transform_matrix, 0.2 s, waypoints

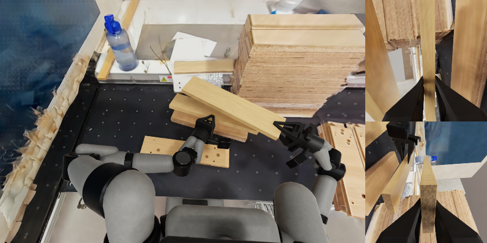R 321 -228 237, 51 86 1, 4 -4 100, 18. L 391 -26 154, 86 -45 -25, -25 8 -97, 18. Camera 43 61 738, 49 4 -87, 5 -100 -2
right matrix: -0.859 0.043 0.511 0.321 0.509 -0.041 0.860 -0.228 0.058 0.998 0.014 0.237; gripper: 0.018
left matrix: -0.457 -0.245 0.855 0.391 -0.889 0.080 -0.452 -0.026 0.042 -0.966 -0.254 0.154; gripper: 0.018

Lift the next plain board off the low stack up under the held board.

right matrix: -0.846 0.041 0.532 0.320 0.531 -0.031 0.847 -0.224 0.051 0.999 0.004 0.218; gripper: 0.000
left matrix: -0.484 -0.100 0.869 0.373 -0.875 0.027 -0.484 -0.023 0.025 -0.995 -0.101 0.168; gripper: 0.000
